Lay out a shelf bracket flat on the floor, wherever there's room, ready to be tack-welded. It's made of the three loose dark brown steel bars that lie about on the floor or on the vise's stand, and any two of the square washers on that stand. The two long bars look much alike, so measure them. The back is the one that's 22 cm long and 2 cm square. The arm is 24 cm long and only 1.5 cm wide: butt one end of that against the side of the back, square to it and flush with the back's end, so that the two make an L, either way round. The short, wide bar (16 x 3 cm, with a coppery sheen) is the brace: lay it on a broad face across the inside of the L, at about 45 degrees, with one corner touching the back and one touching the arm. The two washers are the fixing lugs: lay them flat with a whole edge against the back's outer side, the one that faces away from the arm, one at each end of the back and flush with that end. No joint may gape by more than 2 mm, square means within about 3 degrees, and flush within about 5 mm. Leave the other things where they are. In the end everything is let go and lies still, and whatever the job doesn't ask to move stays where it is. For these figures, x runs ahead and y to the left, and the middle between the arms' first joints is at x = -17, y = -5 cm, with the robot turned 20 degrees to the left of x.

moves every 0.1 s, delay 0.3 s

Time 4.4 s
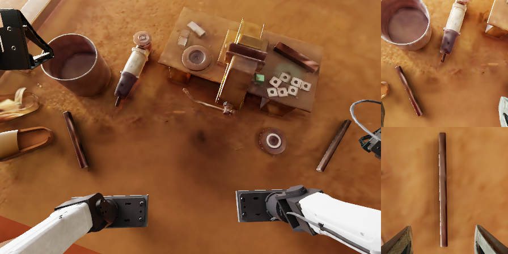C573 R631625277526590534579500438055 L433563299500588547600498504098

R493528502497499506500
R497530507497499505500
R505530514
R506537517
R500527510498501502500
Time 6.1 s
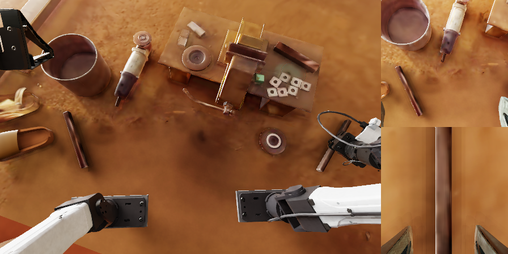C573 R635659283524591534580501440055 L433563299500588547600498504098

R500510502499502500500
R501510502
R500507501
R500504501
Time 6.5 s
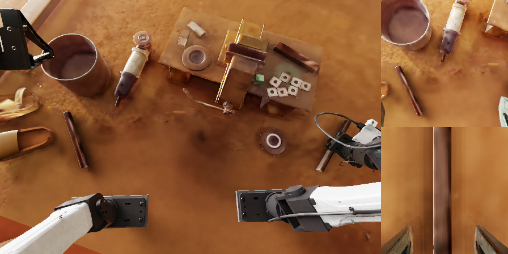C573 R636662283526590535580501439055 L433563299500588547600498504098

R501501502
R501501502
R501501502
R501501502
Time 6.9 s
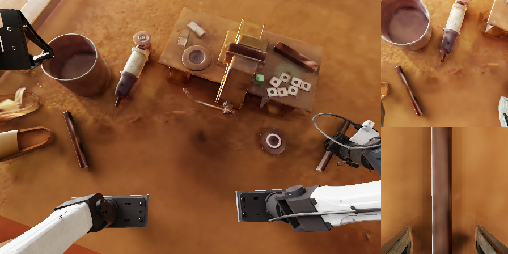C573 R635664283525590534580501439055 L433563299500588547600498504098

R501500502
R502499501
R502499501
R502499501
R502499501
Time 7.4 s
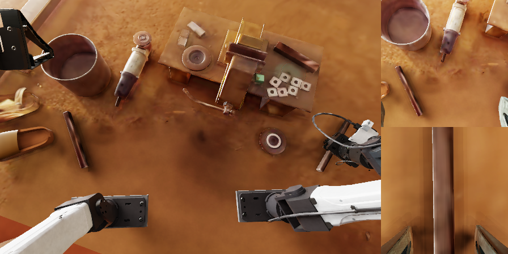C573 R635665284526591534579501438055 L433563299500588547600498504098

R502499501
R502499501
R502499501501499499460
R502499501501500499460
R501499501500499499466
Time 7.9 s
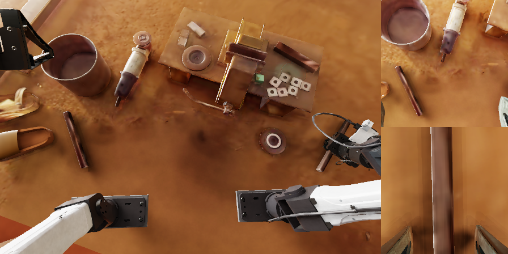C573 R635665283526591533578500438055 L433563299500588547600498504098

R500500500500499500484
R500500500500499500486
R500500500500499500486
R500500500500500500486
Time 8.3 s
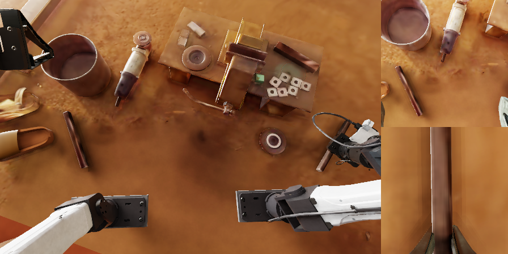C573 R636664284527590533578500438015 L433563299500588547600498504098

R503491502501500498490
R506482504502500497490
R509467487502500495490
R513452470502500494490
R514442456503495491490
R510442450503489491490
R506448449501481493490
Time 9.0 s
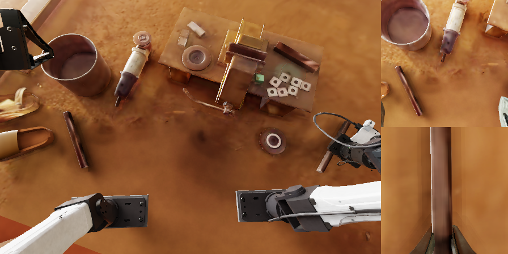C573 R635661281525591532578500438015 L433563299500588547600498504098

R506452450501476493490
R517455460502474491490
R526456468503474487490
R526460472503474488490
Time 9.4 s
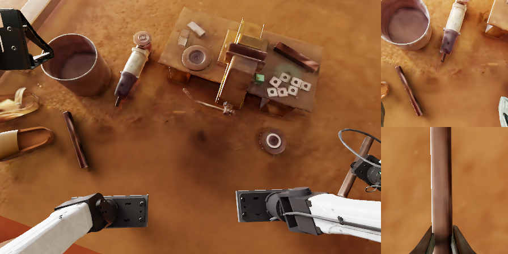C573 R636647261522592532580502440015 L433563299500588547600498504098

R518471483503480490490
R523480484503479492490
R526485482503477496490
R528487482503479496490
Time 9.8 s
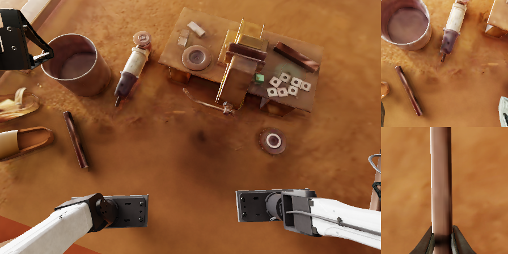C573 R641636248517592536590500457015 L433563299500588547600498504098

R533495490503477495490
R532504502504474497490
R520515517505473499490
R506520528505473500490
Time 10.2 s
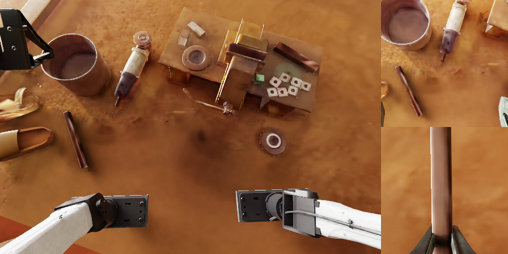C573 R648634241509592539597501475015 L433563299500588547600498504098

R497513531505478500490
R490509532504481499490
R484507531504483499490
R477511533504483500490
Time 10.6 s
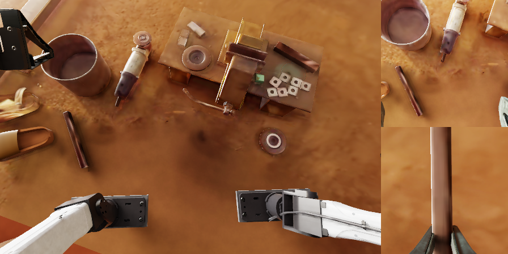C573 R653641245495591541600505500015 L433563299500588547600498504098

R476511527504487502490
R470509524504488502490
R466508524503488501490
R458507527503486501490
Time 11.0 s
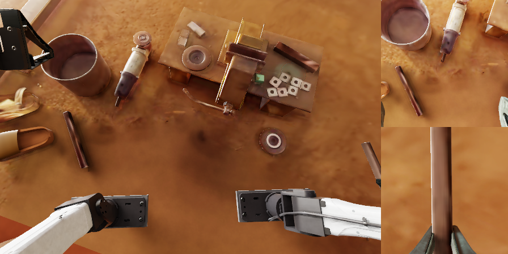C573 R650644253489591541598505517015 L433563299500588547600498504098

R467499523503488500490
R470492519504488497490
R470489518504488495490
R462490520504487496490
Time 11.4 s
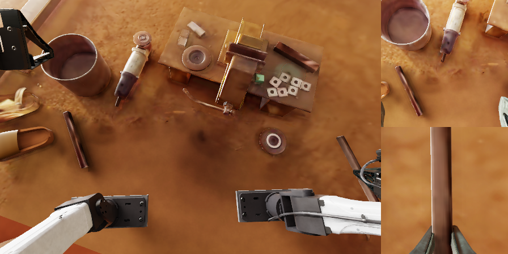C573 R639651260479590539595509530015 L433563299500588547600498504098

R467491517503489497490
R467491515503490498490
R464490514503489497490
R461490515503488497490
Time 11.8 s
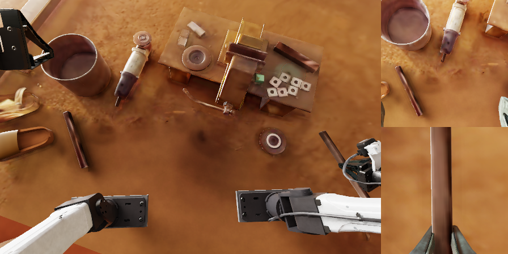C573 R627651266474590536589508544015 L433563299500588547600498504098

R467491512503490498490
R472492509503492498490
R476492507503493498490
R476492507503494498490
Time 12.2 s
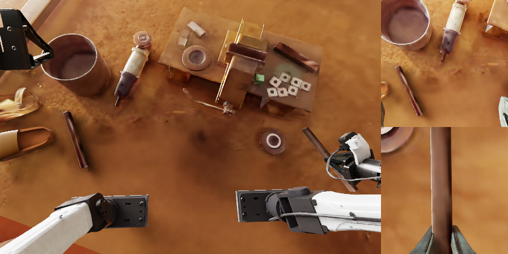C573 R615650270471590534583507555015 L433563299500588547600498504098

R479492506503495498490
R482493505503496499490
R485493504503496499490
R487494504503497499490
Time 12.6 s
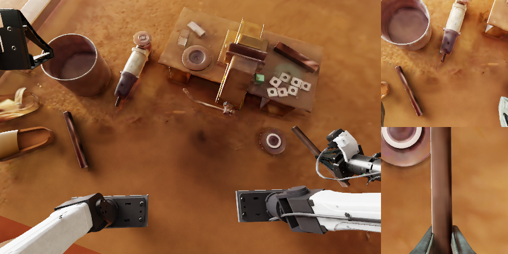C573 R608650272469590532579505561015 L433563299500588547600498504098

R487493504503497499490
R487493505503497499490
R487494505503497499490
R489494504502498499490
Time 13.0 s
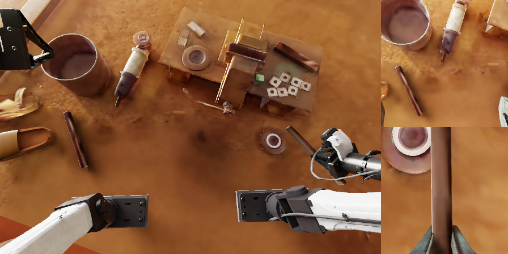C573 R605650273469590531577505564015 L433563299500588547600498504098

R492494502
R494494502
R495495501
R495495501
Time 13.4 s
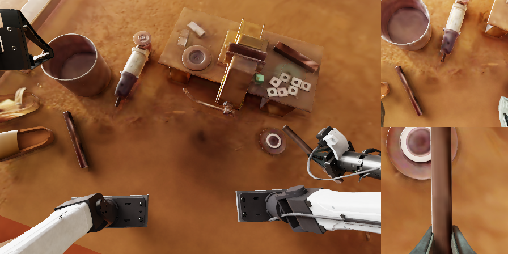C573 R602649273468590530575505566015 L433563299500588547600498504098

R495495501
R497496502
R497498502
R497499502
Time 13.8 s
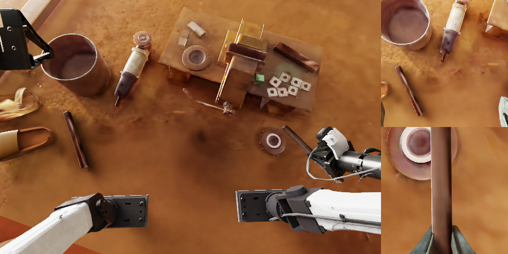C573 R602649273469590530575503566015 L433563299500588547600498504098

R498499502
R500499502
hold
hold
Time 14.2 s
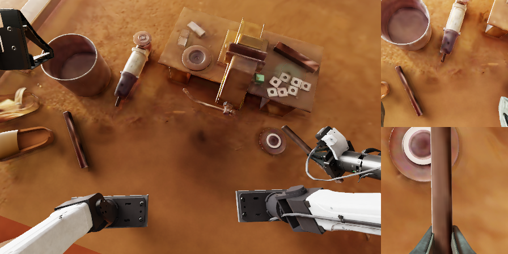C573 R601648274469590531575503567015 L433563299500588547600498504098

hold
R486498502501497500490
R471497505501493499490
R459496507501490499490
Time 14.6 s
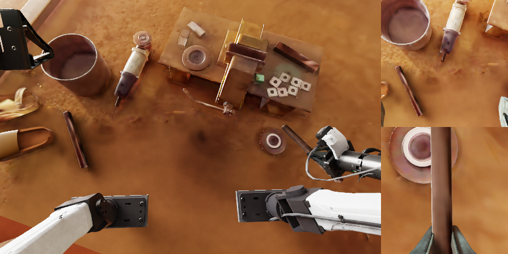C573 R601648274469590532575503566015 L433563299500588547600498504098

R472497505500494500490
R473497504500494500490
R469497504500493500490
R459496504500491500490
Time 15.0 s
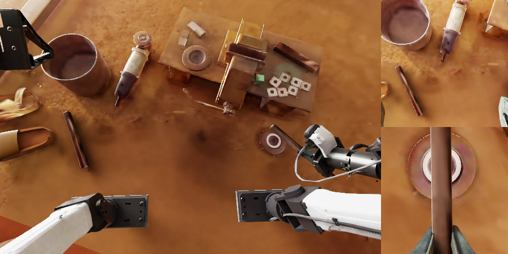C573 R591647275467590530568501573015 L433563299500588547600498504098

R471498502500495500490
R472497502500496500490
R469497503500495500490
R461496503500493500490
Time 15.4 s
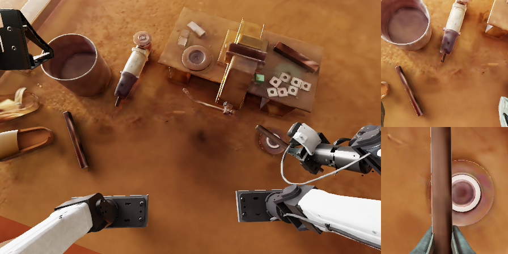C573 R580645277465590527560499580015 L433563299500588547600498504098

R472497502500496501490
R471497501499498501490
R467497500499497501490
R460496500499495501490
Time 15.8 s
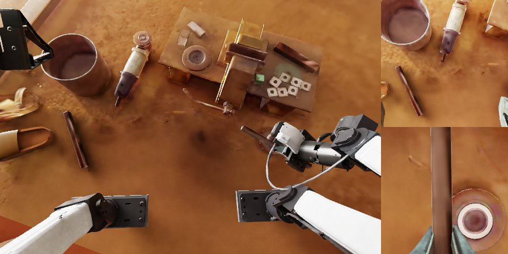C573 R569644278464590525551497586015 L433563299500588547600498504098

R471497500
R471497499497500502490
R468498498496500501490
R463497497496499501490
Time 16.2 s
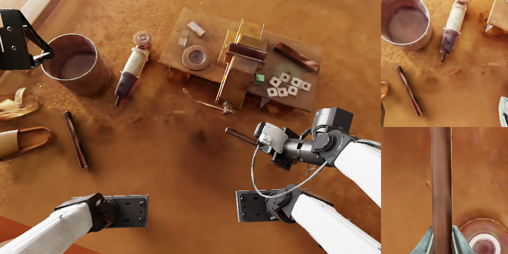C573 R557642278462589523543495590015 L433563299500588547600498504098

R474499497496502500490
R474500497495504499490
R471501497495503498490
R465500497494503498490
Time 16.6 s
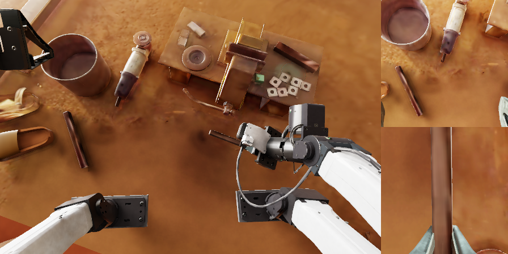C573 R545640277458589520535496593015 L433563299500588547600498504098

R479500500495506498490
R478500504496508497490
R472499508498507496490
R464498509498506496490
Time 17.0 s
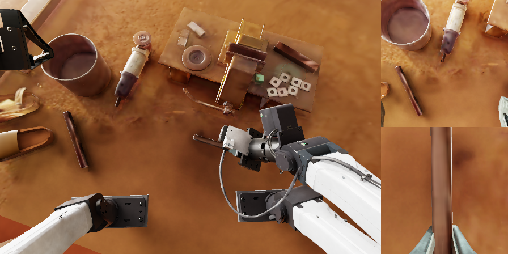C573 R532640274456589514530500595015 L433563299500588547600498504098

R462498514499508496490
R460500518500510496490
R461502518501510496490
R463508522502511496490
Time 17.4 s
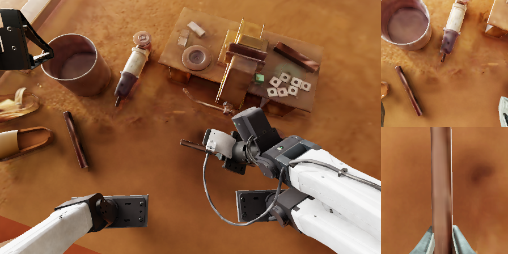C573 R522641271458590509529504596015 L433563299500588547600498504098

R464513526503511497490
R465517529503511497490
R477511524503509497490
R479513527504508498490
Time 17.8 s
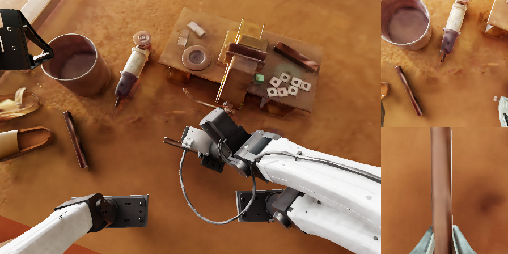C573 R508643273460591509532505595015 L433563299500588547600498504098

R477517533505506500490
R474522536506505500490
R481518530505504499490
R485515528505504499490
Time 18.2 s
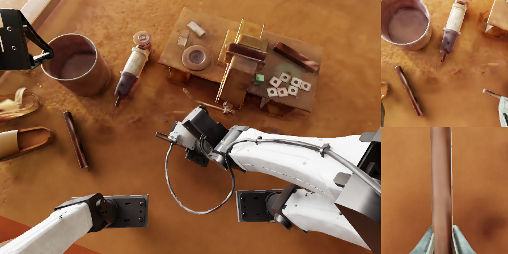C573 R500649278462592511538505592015 L433563299500588547600498504098

R485513528505503499490
R485512528505503500490
R488510526505503500490
R492507522505502499490
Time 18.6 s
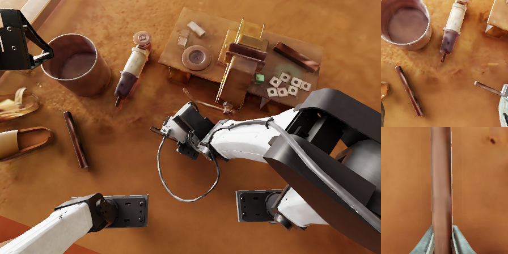C573 R494655283461591512539505592015 L433563299500588547600498504098

R496508518505502499490
R497509516505502499490
R499510515504502498490
R501511513503502497490
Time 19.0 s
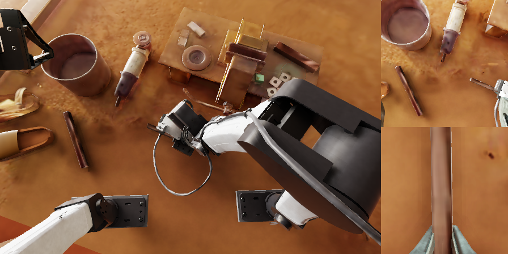C573 R491658286460591513539504592015 L433563299500588547600498504098

R498510515504502499490
R496509517506502500490
R497507517505502500490
R499506514504502498490
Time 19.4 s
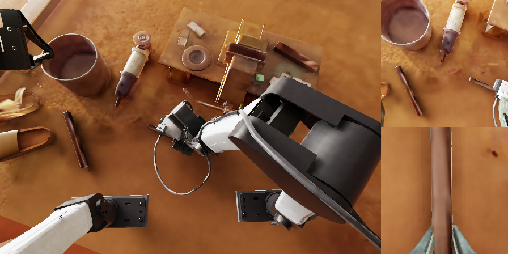C573 R491661286460591513539505592015 L433563299500588547600498504098

R500504514504502498490
R499503514504502498490
R499503514504502498490
R499503515504502498490
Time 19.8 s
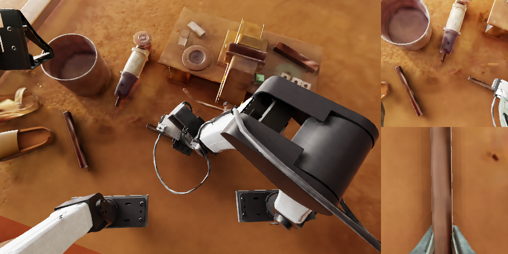C573 R490662287459590514539504592015 L433563299500588547600498504098

R500502512504502499490
R501501509503501499490
R502500505
R501500503
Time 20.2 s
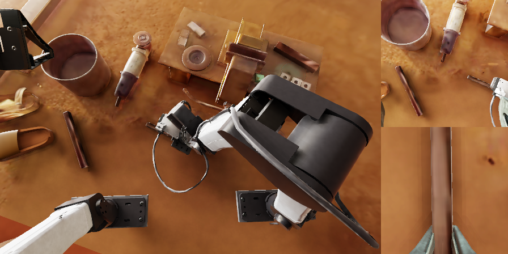C573 R490663289460590515540502592015 L433563299500588547600498504098

hold
hold
hold
hold
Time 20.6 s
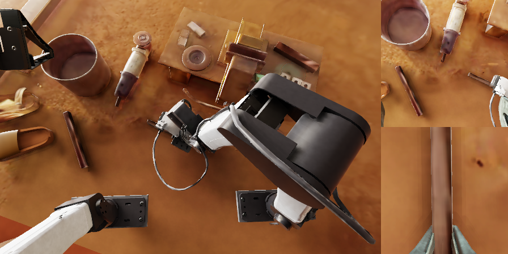C573 R490663290461590518541500591015 L433563299500588547600498504098

R500500499500500500522 L494512493498498499490
R500500499500500500522 L488524487496495499490
R500501499500500500518 L489522487496496499495
R500496499 L488521486499496500490
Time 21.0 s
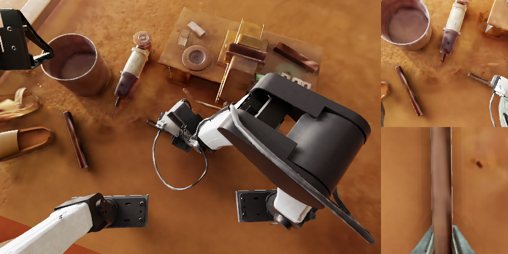C573 R490663291461590518541500591017 L433564299500589546600498504096

R498491500501500501500 L485524486500495500490
R497486502 L483531483499494499495
R496485503502500502500 L489522487499497499500
R495479502503500503500 L490523489500497499490
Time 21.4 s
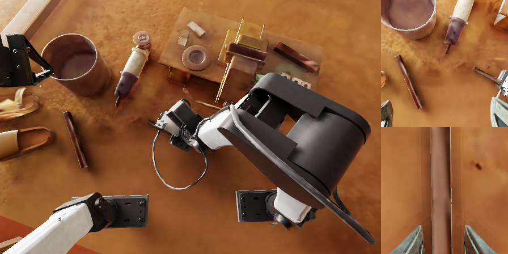C573 R490663291461590518541500591036 L429573295498591541599497511081

R496475500502500503500 L488526490501496500490
R498473498502500503500 L485533487501494500495
R499479498 L490523490500497499500
R505478492 L490523490500496500490
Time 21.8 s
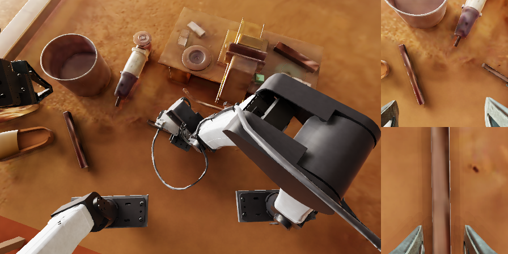C573 R489661291460590518541500591036 L424581292496592539598497517074

R513476484 L488526491502495500490
R517470481501500501500 L485534487501494500495
R513478484 L490523490501496500500
R517480485500501501500 L491523491501496500500
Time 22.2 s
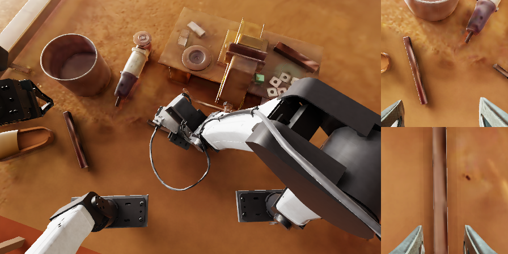C573 R489653291458589520541499591036 L419593288492592538597498525062

R523480484499502500500 L487526491502495501500
R528474484500503500500 L485533488501493501500
R519481490501503501500 L491523490501496500500
R524483494501504501508 L491522490501496501500
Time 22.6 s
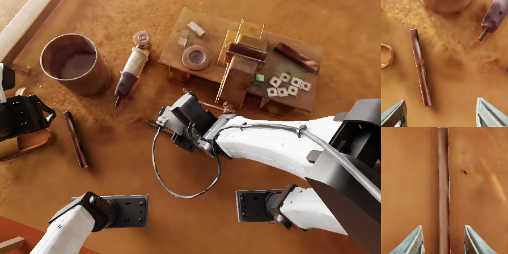C573 R493644288457588521541498591036 L414603285489592537595498532060

R533484494499505499508 L488524491502496502500
R539478494500505500505 L487531488501495501500
R524483496 L492521490501497500500
R525487495500501500505 L494517492501498500500
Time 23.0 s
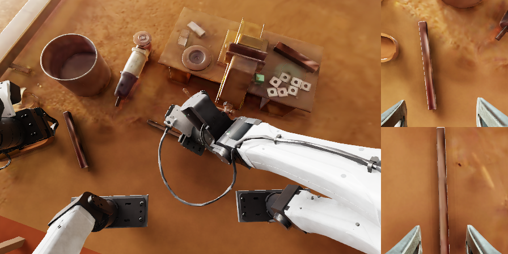C573 R499636286456587524544498590042 L410612282485592537592499539060

R532491493498501498500 L493516495502499501500
R537484496499502499500 L492519494501499501500
R526486497 L495516495
R526487498500499500500 L499510497
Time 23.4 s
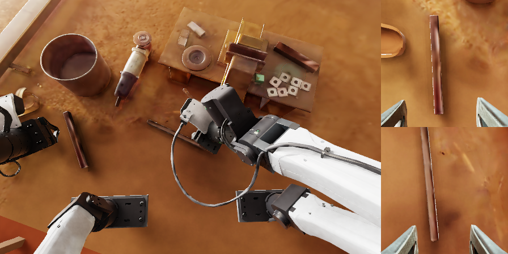C573 R509628287458587528550496587048 L406620279481591538590501544060

R530487498499499500500 L501504499
R533481502500500500500 L501502499
R520481504502498502500 L501502499
R520480505502497502508 L501502499
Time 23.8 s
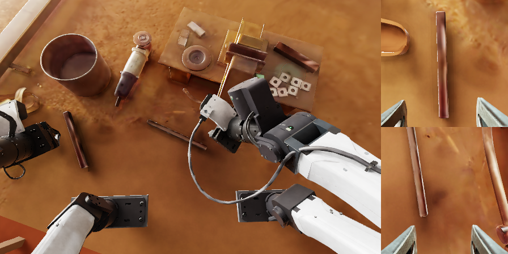C573 R521624288462588528554496584049 L404624278480591537589502545060

R526482503499497501508
R529480505500497501505
R527478510502496502505
R527479512501495502505
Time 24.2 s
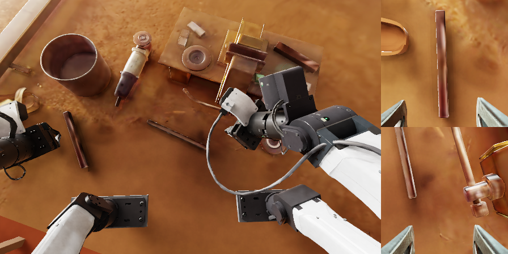C573 R532620289465590527558498582054 L404624277480591537590501544060

R527480514500495501500
R525482518500493502505
R524482522501492502505
R520485522501492502500
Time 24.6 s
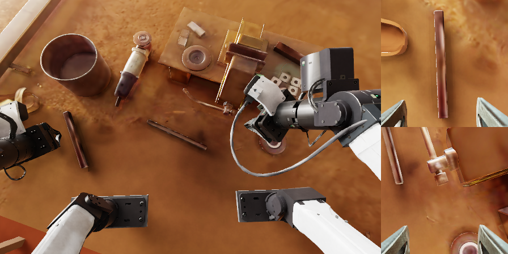C573 R544613293467591526560499580061 L404624278481591538590501544060

R519487525502493502500
R519489527501494503500
R519490529501495503500
R519492529501496503500
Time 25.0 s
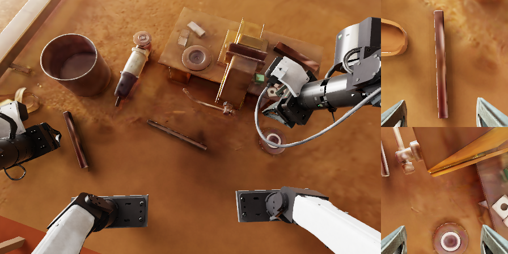C573 R554608301467591524558500581065 L404624278481591538590501544060

R519493530501497502500
R520494531501498502500
R512496520501498502500
R514497520501499503500
